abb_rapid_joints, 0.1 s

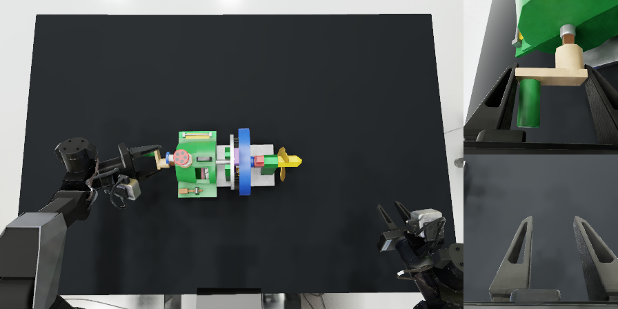R joints -16 50 -36 -1 22 -9, 301 -332 192, 78 12 -61, 15 -99 0, 34. L joints 0 99 -56 -26 -62 86, 420 187 107, 34 -88 -35, -74 -2 -68, 54. Camera 325 3 853, 14 0 -99, 0 -100 0
T_ROB_R: MoveAbsJ [-16.4,50.0,-36.5,-0.9,22.3,-8.6], vmax, fine, tool0;
T_ROB_R: g_MoveTo 34.0;
T_ROB_L: MoveAbsJ [0.0,98.8,-55.9,-25.5,-62.1,86.2], vmax, fine, tool0;
T_ROB_L: g_MoveTo 53.7;

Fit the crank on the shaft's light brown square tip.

T_ROB_R: g_MoveTo 34.4;
T_ROB_L: MoveAbsJ [-1.4,99.0,-55.2,-27.5,-61.1,85.6], vmax, fine, tool0;
T_ROB_L: g_MoveTo 12.3;
